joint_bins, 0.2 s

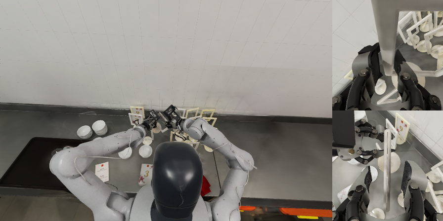R joints 10 -55 29 -105 -1 17 59, 476 31 439, 53 71 -46, 80 -60 0, 51. L joints 107 57 -116 -121 -22 20 10, 532 97 386, 85 -45 -27, -53 -72 -45, 18. Camera -60 35 1157, 65 -1 -76, 3 -100 3

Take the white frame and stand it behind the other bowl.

130 139 135 119 135 128 134 110 128 128 128 128 128 128 128 0
